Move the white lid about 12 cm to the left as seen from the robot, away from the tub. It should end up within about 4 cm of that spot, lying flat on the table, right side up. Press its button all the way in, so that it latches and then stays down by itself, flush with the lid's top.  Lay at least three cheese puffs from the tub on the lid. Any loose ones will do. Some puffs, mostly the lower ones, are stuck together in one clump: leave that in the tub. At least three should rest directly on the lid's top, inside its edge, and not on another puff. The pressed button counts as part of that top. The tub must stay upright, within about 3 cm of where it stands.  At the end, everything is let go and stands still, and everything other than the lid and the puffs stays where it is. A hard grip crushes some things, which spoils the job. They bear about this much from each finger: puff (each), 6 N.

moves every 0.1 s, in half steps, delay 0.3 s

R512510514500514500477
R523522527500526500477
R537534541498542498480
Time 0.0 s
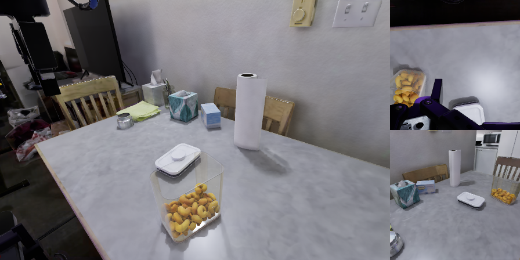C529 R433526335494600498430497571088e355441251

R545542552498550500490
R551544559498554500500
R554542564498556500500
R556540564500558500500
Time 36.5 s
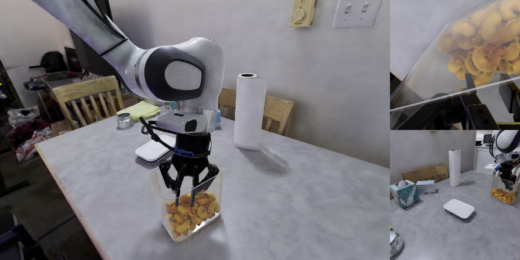C529 R489593330482593468597522509031e417458304

R504502501
R504502503
R504502503
R504502503
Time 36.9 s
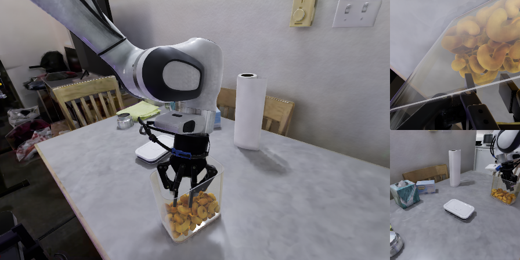C529 R488593329482593468597522509031e417458304

R504502503
R504502503
R504502503
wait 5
R500508500504500497506
R502514500509502491506
R500518500511502491500
R496516497513504490500
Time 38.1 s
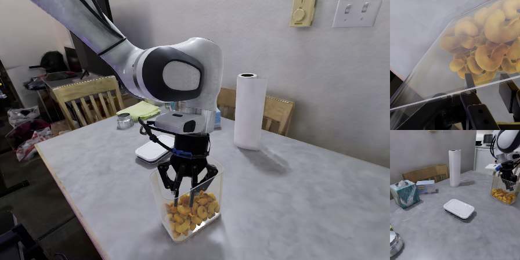C529 R489593330483593469597521509033e417458304

R494514497513504490500
R492506497511504493500
R490498497508504497500
R492494497
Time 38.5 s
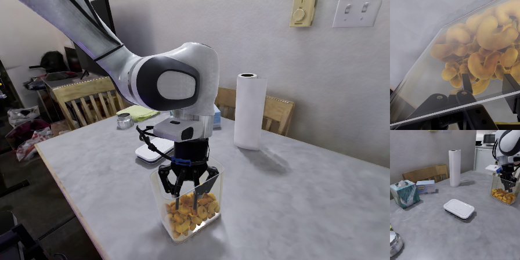C529 R490597330488596474598515510037e417458304

R494492499
R496492499
R496494499
R496496499
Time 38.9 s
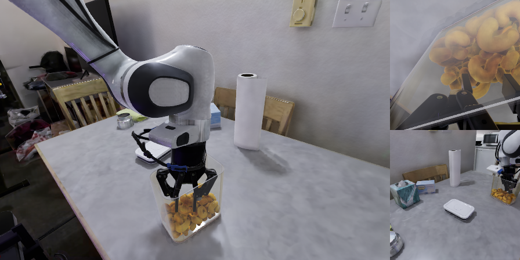C529 R489597330490597476599513510037e416457303

R496498499
hold
R497500504
R497500504
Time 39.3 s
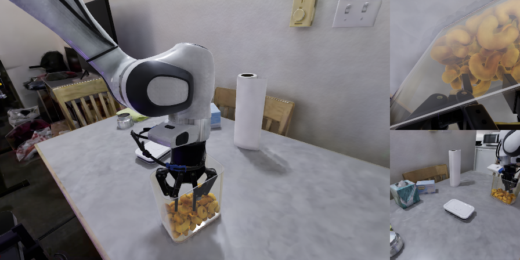C529 R489597329489597477599513509037e416456302

hold
hold
hold
hold
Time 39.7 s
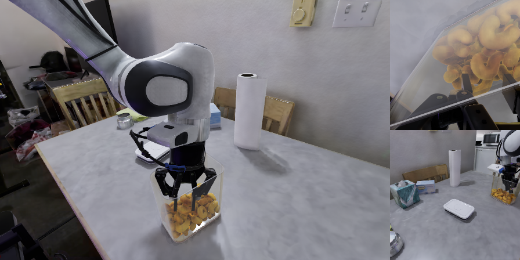C529 R489597330489597478599513509037e416456302

hold
R502506500
R504512501
R502518500
R502522500
R502526500
R504528501
R504526501
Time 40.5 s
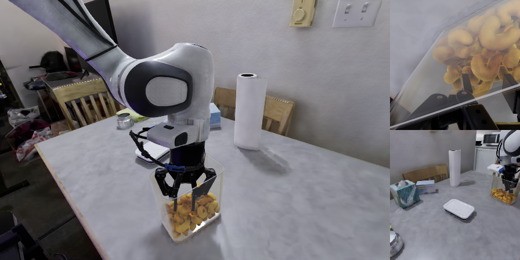C529 R489597330489597478599513509037e416456302

R504524499
R504522499
R502518500
R504516501
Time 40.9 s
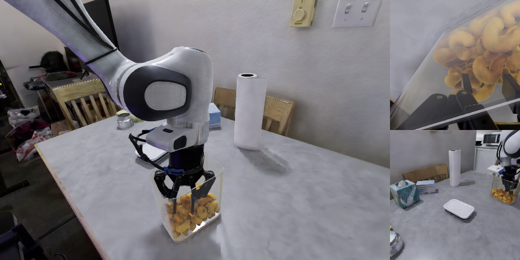C529 R488599329489597478599513509037e416456302

R504516501
R506514501
R506514503
R506514503
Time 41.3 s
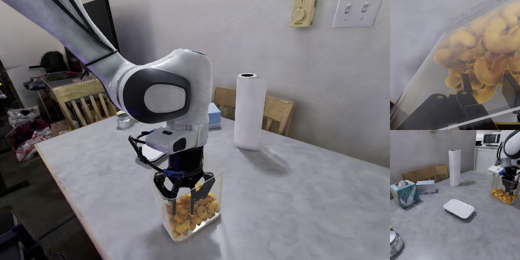C529 R488599329489597478599513509037e417457302

R506510503
R506506503
R508500503
R506498503
R504498503
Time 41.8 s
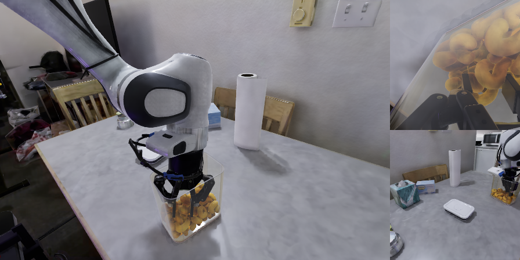C529 R488601329489597478599513509037e417457303

hold
hold
hold
hold
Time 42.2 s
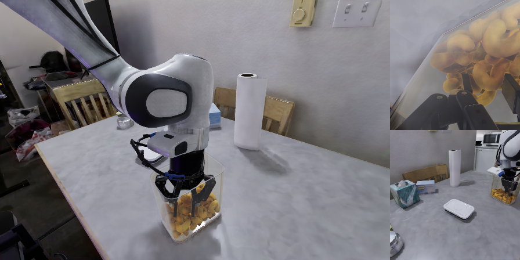C529 R489601329489597478599513509037e417458303

hold
R498498498498500502494
R498498500498500502494
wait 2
R496500497
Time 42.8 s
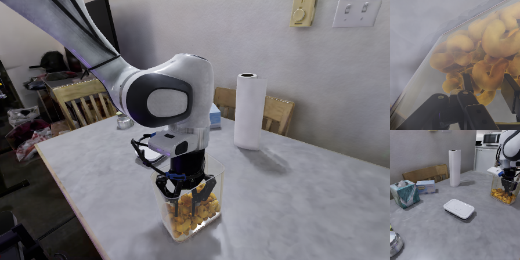C529 R489601330489597478599513509031e418458303

R496498497
hold
hold
hold
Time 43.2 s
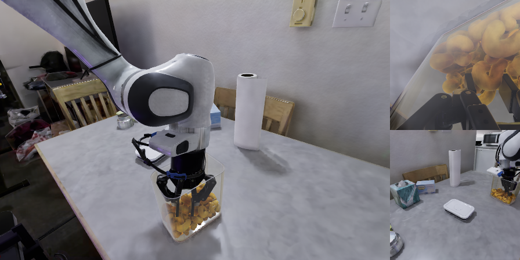C529 R489601330489597477599514509031e418458303

hold
R499496496
R497492496
R495488495
R495484495
R495476495
R495470495
R498464500
R501460504
R505458507
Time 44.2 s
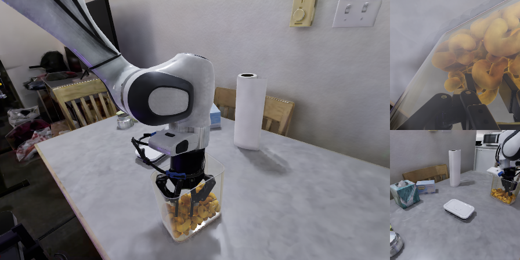C529 R488600329488597477599514509031e417458303

R507458509
R505468505
R502478500
R500488498
